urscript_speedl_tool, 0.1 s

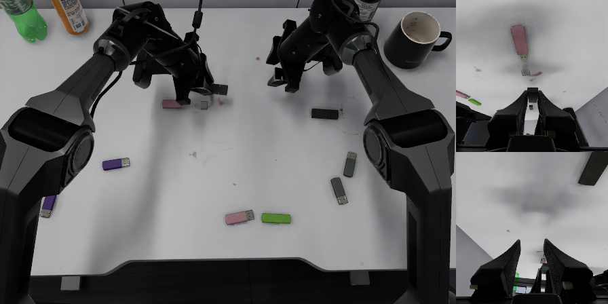R 111 794 492, -35 93 8, 0 8 -100, 42. L -28 785 454, 46 89 -1, 9 -4 100, 18. Camera 852, 2 93 37, 100 -2 0

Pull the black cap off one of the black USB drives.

speedl(in_tool([0.000, 0.000, 0.000, 0.00, 0.00, 0.00]), a=5) # right
rq_move(149) # right
speedl(in_tool([-0.067, 0.093, 0.062, -0.25, -0.10, -0.13]), a=5) # left
rq_move(241) # left
